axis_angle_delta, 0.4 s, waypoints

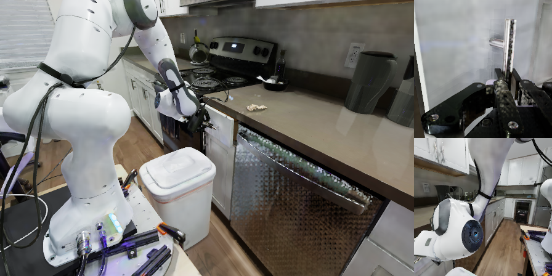R 620 278 -125, 82 -9 -57, -57 5 -82, 12. Camera -21 -498 360, 54 68 -49, 78 -63 0

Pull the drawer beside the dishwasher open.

position: -9.8 0.9 -0.1; rotation: 0.86 0.49 -0.10 1.0; gripper: 0.0
